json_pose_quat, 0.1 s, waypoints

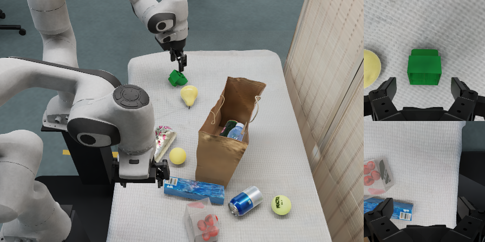R 329 -247 289, -2 -1 -100, -100 -1 2, 85. L 402 464 108, 0 0 -100, -46 89 0, 72. Camera 444 -735 1108, -1 66 -75, 100 2 0
{"right": {"position": [0.329, -0.247, 0.289], "rotation": [0.009, 0.711, -0.703, -0.003], "gripper": 0.085}, "left": {"position": [0.402, 0.464, 0.108], "rotation": [0.001, 0.239, -0.971, 0.000], "gripper": 0.072}}

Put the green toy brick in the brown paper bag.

{"left": {"position": [0.403, 0.465, 0.097], "rotation": [-0.001, 0.237, -0.971, 0.000], "gripper": 0.085}}
